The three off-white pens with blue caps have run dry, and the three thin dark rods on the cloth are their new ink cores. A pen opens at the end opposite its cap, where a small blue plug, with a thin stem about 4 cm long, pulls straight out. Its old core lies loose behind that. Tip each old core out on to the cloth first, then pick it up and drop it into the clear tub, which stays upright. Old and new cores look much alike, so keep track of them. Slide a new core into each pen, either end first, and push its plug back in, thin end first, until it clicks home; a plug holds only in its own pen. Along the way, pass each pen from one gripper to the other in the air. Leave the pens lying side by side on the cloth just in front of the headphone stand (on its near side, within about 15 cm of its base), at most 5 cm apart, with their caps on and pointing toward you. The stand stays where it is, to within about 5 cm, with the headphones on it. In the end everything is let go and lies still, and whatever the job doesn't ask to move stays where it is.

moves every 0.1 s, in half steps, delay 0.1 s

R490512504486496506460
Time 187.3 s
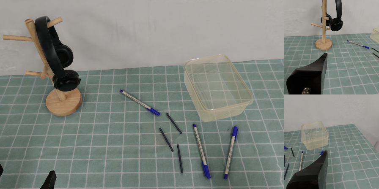C554 R588606289508534594600502491100 L447608288513534593599502486100

R482522507475494512460
R473526510465492516460
R470522510463492517479
R468524513461494517492
R468530513458496517500
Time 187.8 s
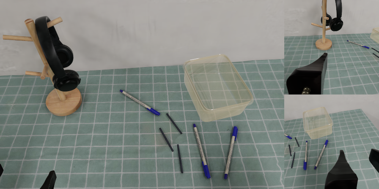C554 R584611290500553585600508494046 L447608288513534593599502486100

R465534513455498515500
R463536512455500512500
R462538513455502509500
R463540515456502505500
R461546517456504502500
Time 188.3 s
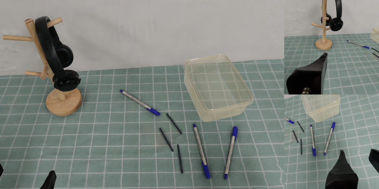C554 R577619293492578563598517491046 L447608288513534593599502486100

R458550517455506500500
R454556519456510499500
R451560519456512496500
R465542513470508496500
R465542513476510493500
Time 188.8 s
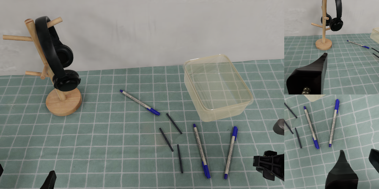C554 R567630297494593535597513481046 L447608288513534593599502486100

R461548515476512490500
R458552517476514490500
R462546516482514490500
R469540512486512492500
R476532510490510493500
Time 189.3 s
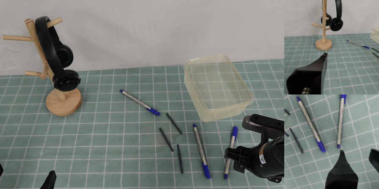C554 R559640301500598521595506471046 L447608288513534593599502486100

R482526507493508493500
R486522506493506493500
R489518506494504494500
R492516506494504494500
R492514503494502494500
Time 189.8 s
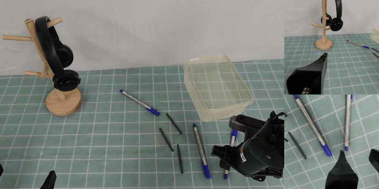C554 R555645303504599516593502464046 L447608288513534593599502486100

R492514503494502494500
R493514501496502493500
R496510501497502494500
R500506500
R503502500
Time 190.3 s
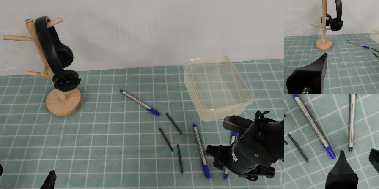C554 R552647303505599514592500462046 L447608288513534593599502486100

R506500500
R506500500
R503502500
hold
hold
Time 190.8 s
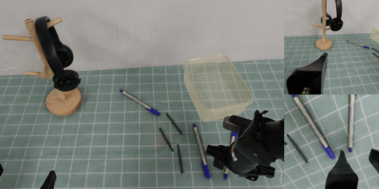C554 R553648303507599514593499462046 L447608288513534593599502486100

hold
hold
R506516508499500499479
R507530515499500499479
R509534520500498500490
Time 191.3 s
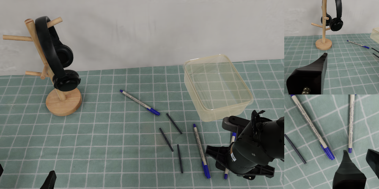C554 R553649303508599512593497463030 L447608288513534593599502486100

R506530523
R502518518
R499516516
R499516513
R499518513
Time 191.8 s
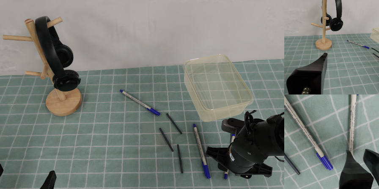C554 R555655305510599511593495463025 L447608288513534593599502486100

R497512511
R496512510
R497512509
R497516509
R497510509
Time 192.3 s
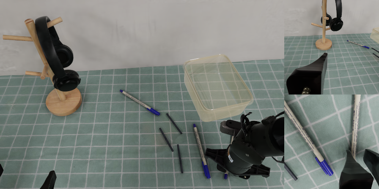C554 R555657306510599511593495464025 L447608288513534593599502486100

R499506507
R497502506
R497502506
R497502506
R497502506
R499502504501500501475
R500502503500500500475
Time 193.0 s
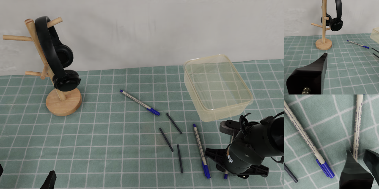C554 R555658307509599512593497464018 L447608288513534593599502486100

R501502499499500499490
R501502499499500499494
R501502499499500499494
R501502499499500499494
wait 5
R496474493506494503494 L506504503487506507460
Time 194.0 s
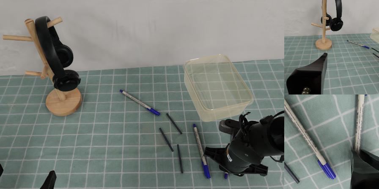C554 R555658307508599513593497464008 L447608288513534593599502486100

R491448489511486506493 L513508504475512512460
R483440480513472504494 L520510508466518517466
R474446475511458500494 L524508510465522519485
R471456469510452496494 L526510511466524520495
R476460465510450493494 L527512512466524520500
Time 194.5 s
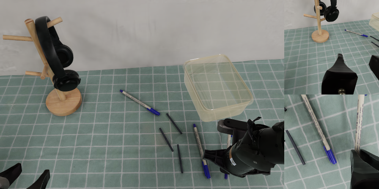C554 R552652305504598519596501474008 L449610289516549585597506478051

R478460465508450491494 L527514512466528520500
R478460465510450493494 L528514514466530520500
R478460468510450493494 L533514512469532517500
R478460468513450493494 L535514512469532514500
R478462468513450493494 L537516514469532514500
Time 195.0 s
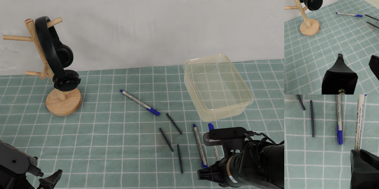C554 R545645297500597526599497511008 L455613291521572566589514456051

R478462468513450493494 L537516514469534514500
R477464472513450493494 L540516514472536512500
R477464472513452493494 L540516514472538512500
R476466476514452491494 L543518514473540507500
R476468479515452490494 L544518512473540507500
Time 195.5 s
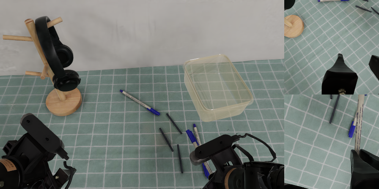C554 R539639291495595532591492540008 L461616294526585546576512436051

R474468483515452490494 L545518514476542505500
R472468486517452491494 L545518514475542503500
R466470495518452490494 L545520514476544499500
R460472500520454488494 L547518512477544497500
R455472509520454486494 L548518511479544493500
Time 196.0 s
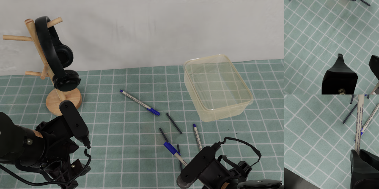C554 R533635287490592538571480568008 L469621297531593519551501414051

R455476512521456484494 L548518511480544492500
R454482516521456481494 L550518512480546489500
R452484520521458481494 L550518512481544487500
R448488527521460479494 L551518511483544483500
R445490533522460477494 L551518511484544482500
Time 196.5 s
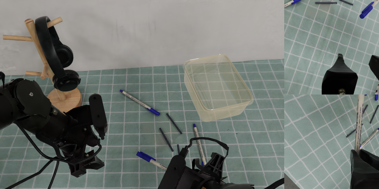C554 R524634289488588546544464582008 L476625302538592498523488404051

R447494540522464477494 L550516509487542479500
R451494539522468480494 L544514507488538480500
R459492536520474483494 L537510502490530482500
R466492531517480486494 L525506500493518487500
R472490526514484489494 L516502496494510492500
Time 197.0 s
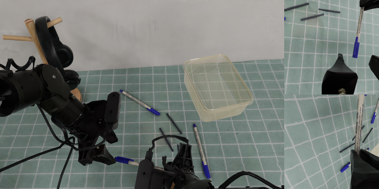C554 R514636295490584553519449584008 L483628305546587482497481402051

R476490521511486491494 L511500494494504494500
R480490517511488494494 L508498494496502496500
R483488517510490496494 L508498494494502497500
R485488516510492496494 L508498494494502497500
R485486516508494497494 L507498496
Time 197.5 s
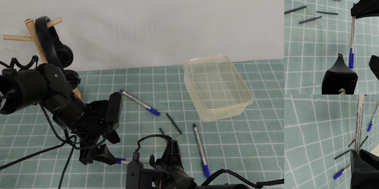C554 R510638299490582557509444582008 L484629304547586480494480402051

R485486516508494494494 L506500497
R489486511507494496494 L504500499
R494484509506496500494
R497484506
R497484506
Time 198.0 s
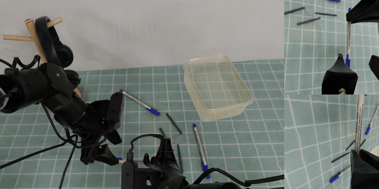C554 R508638300491581559504441581008 L485628304547585478494478403051

R497484503
R499486501
R499486501
R499488501
R500492500
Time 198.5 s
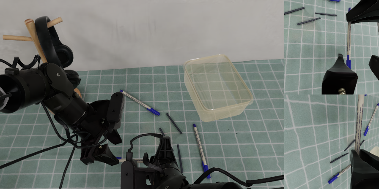C554 R508637301490580559504441580008 L485628304547585478494478403051

R501496501
hold
hold
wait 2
L511512497501500499474
L523522497501500499474
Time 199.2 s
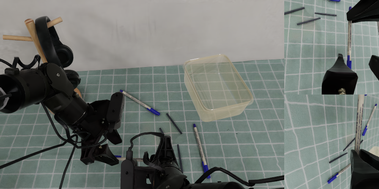C554 R508636301490579560504440580008 L485628304547585478494478403044

L525528497501500499487
L521528496
L516526496
L510520498
L506520497
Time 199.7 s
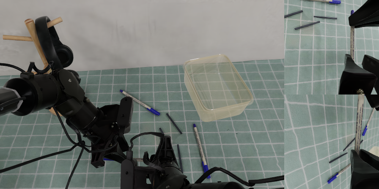C554 R508636301490579560504440580008 L490632304548585478493479403025

L504520496
L503522494
L503524494
L500520494
L499514496
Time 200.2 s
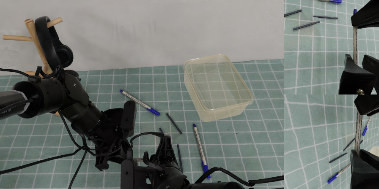C554 R508636301490579560504440580008 L491635303548585478493479403025

L497510497
L497508497
L497508497
L497506497
L499504499
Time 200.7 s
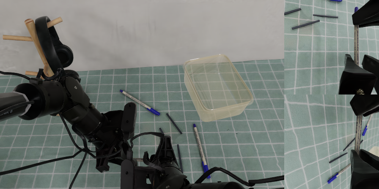C554 R508636301490579560504440580008 L491636303548585478493479403025

L500502500500498500476
L500500500500498500476
L500500500500500500490
L500500500500500500494
L500500500500500500494
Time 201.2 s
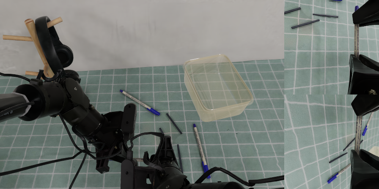C554 R508636301490579560504440580008 L491637303548585478493479402008

L500500500500500500494
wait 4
R500500500500500500514
R500500500500500500514
R500500500500500500510
hold
hold
hold
R520500500500502497500
R535502498500504494500
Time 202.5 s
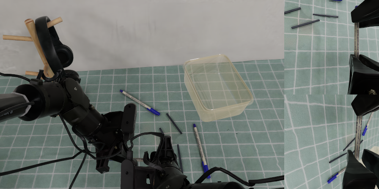C554 R508636301490579560504440580020 L491637303548585478493479402008

R542502497501504493500
R530502501501504496500
R525500503500504497500
R523500503
R523500503500504497500
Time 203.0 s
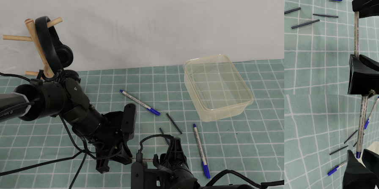C554 R514637300493580560503440580020 L491637303548585478493479402008

R523500503
R520500503501504499500
R523500503
R521500501501504499500
R516500504
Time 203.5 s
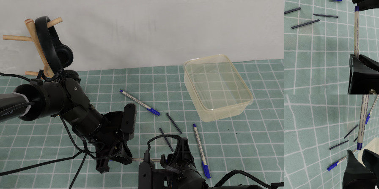C554 R518637300496580560503440580020 L491637303548585478493479402008

R509500503
R504500504
R503500503
R503500503
R503500503
R503500503
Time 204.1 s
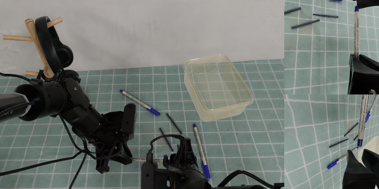C554 R519637300496580560503440580020 L491637303548585478493479402008

hold
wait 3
R492500500
R484498502
R476498502499502501500
R469498500
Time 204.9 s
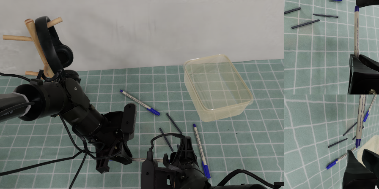C554 R519636301497579561505439579020 L491637303548585478493479402008

R477502497
R484504496
R490506496
R491504494
R491504494500500500480
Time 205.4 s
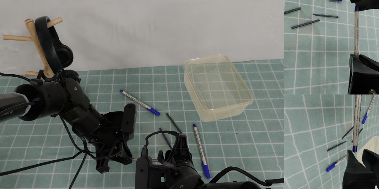C554 R517636302497579561506439579020 L491637303548585478493479402008

R491504494500500500480
R493502499500500500493
R493500499499498501495
R493500499499498501495
R494500500499498501495
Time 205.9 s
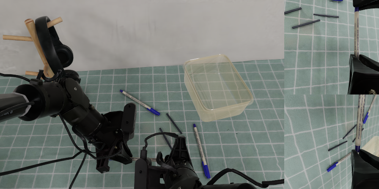C554 R517636301498579561506440579006 L491637303548585479494479402008

R506500500 L492498500
R518500498 L483498500
R528500497 L476500502
R540502497 L472500500
R549502498 L468500505
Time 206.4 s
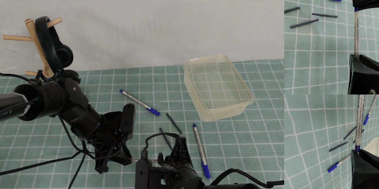C554 R516636300495580560506440580006 L491637302549584477493477403008

R558504501501504496495 L465500507
R564506504501508493495 L463502512506500503494
R561506506501510490495 L465504513507498504494
R568510508503512489495 L463504515509498506494
R574512508503512486495 L459506516507498507494
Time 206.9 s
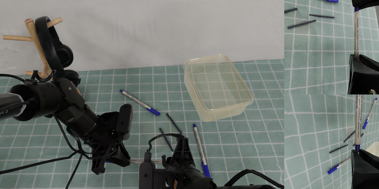C554 R516635299487580559504441581006 L490636301551582475492476403008

R581512509503514486495 L456506516507498507494
R586512509501514484495 L454506519507498507494
R585514510503516483495 L456508519507498507494
R558510506503512489495 L472504512507498504494
R525500503503508497495 L489498506
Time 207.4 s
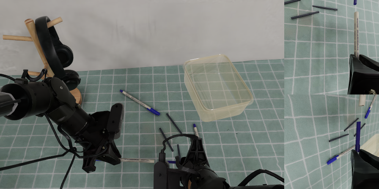C554 R525636300494580560504440580006 L484637302549584477493477403008

R518500501 L492498506
R518500501 L494496509
R518500501 L494494509
R514500500 L496496507
R507498501 L497498503
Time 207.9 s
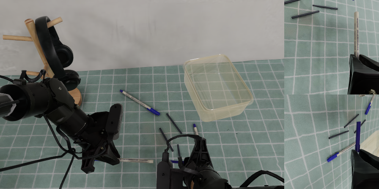C554 R527637300496580560505440580006 L484637303548585478493478403008

R504498501
hold
hold
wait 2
R520512500484506496495 L487512482509496511494
R540522500470512490495 L474526464516492524494
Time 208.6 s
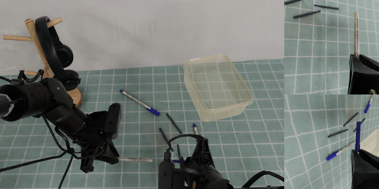C554 R528636300497580560506440580006 L483637303548585480494480402008

R549532495457514492495 L464536451523492531494
R544534492452514501495 L460540447527492532494
R540532491453516510495 L468530455520496534494
R535532493456516516495 L478520465512498534494
R535532495461518523495 L493504479502498538494
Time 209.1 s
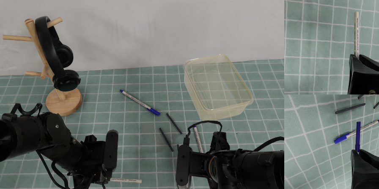C554 R542642300509593535515464592006 L476643292530595494500493400008

R535532498462518527495 L501494490498498540494
R540534497468520530495 L506488497498498542494
R542538497473522530495 L507486501502498544494
R542540500483522528495 L506490500505498544494
R538536504490522524495 L504494501508500541494
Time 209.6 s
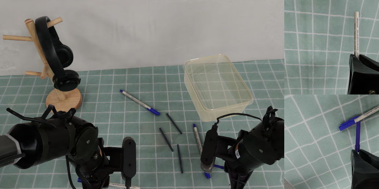C554 R552648299497599510535491593006 L477641290503600495501495400008

R528526508496516518495 L503496503507500532494
R521526510500512514495 L500498503504498518494
R516526510502510510495 L500500503502498510494
R514528508503508508495
R513524510503508506495
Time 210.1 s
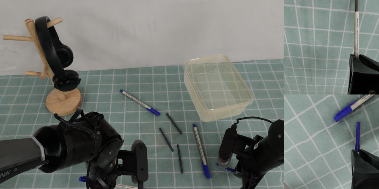C554 R558652299486599507546501589006 L478640290488599499501499400008

R509522508504504501495 L501504501
R507522507 L501504501
R507524507 L500504500
R506524506 L499504499
R506520506 L499504499
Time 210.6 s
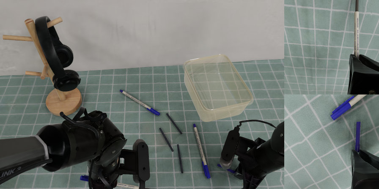C554 R559656300484598507547501588006 L478640290487599499501499400008

R506514506
R506510506
R506508506
R504508504
R504508504501504499515
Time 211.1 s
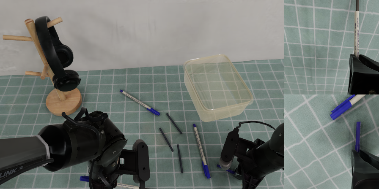C554 R559657300484598508547501588006 L478640290486599499502499400008

R504506504501502499515
R503502503501502499511
hold
hold
hold
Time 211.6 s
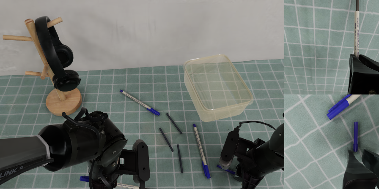C554 R560658301485598509548499587020 L478640290486599499502499400008

hold
hold
hold
hold
hold
R492476503506502506505 L483494500
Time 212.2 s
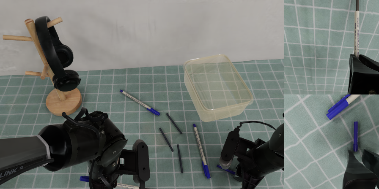C554 R560658301485598509549500587020 L478641290486599499502499400008

R482450507510506510505 L466488500500502500494
R455454517502516513500 L450484499
R432470526490524513500 L442480499501504499494
R418484529482526510500 L442478499
R415488532479528507500 L443474501
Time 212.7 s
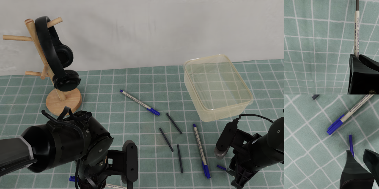C554 R553652304481597512558502582024 L471640290486599498500498400008

R417492531477530500500 L445476502
R418494529479530496500 L443478503503498500494
R421494529483532492500 L442480502
R423494531487532487500 L441482501503496500494
R449494520493522490500 L459484499
